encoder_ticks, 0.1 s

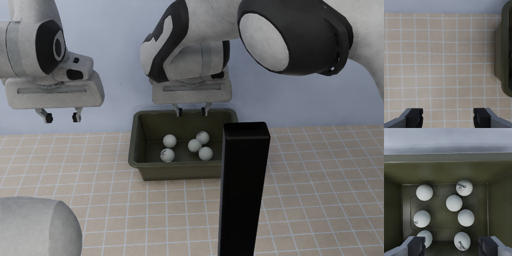R joints 66 35 -37 -109 29 134 58, 538 21 162, 0 0 -100, 0 -100 0, 51. L joints 4 -6 -1 -147 0 142 48, 442 320 223, 0 0 -100, 1 -100 0, 50. Camera -244 59 706, 79 -4 -61, -5 -100 0
2795,2447,1625,810,2374,3576,2704,51,2092,1984,2034,372,2043,3660,2590,50

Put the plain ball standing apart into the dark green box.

2829,2401,1600,781,2345,3561,2729,51,2092,1984,2034,372,2043,3660,2590,51
